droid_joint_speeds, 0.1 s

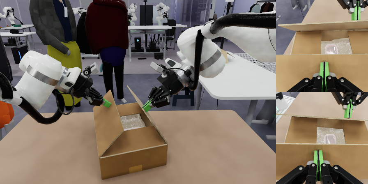R joints 10 11 9 -106 53 109 -110, 522 -45 194, -23 75 -62, 96 29 0, 1. L joints -36 1 20 -121 -66 132 103, 573 122 184, 21 -74 -63, -96 -27 0, 0. Camera -119 -19 554, 91 1 -41, 1 -100 -1

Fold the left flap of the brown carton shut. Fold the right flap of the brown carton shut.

[0.15, 0.05, 0.07, -0.07, -0.03, 0.29, 0.08, 1.00, -0.09, 0.21, -0.09, 0.10, -0.05, 0.21, -0.04, 1.00]
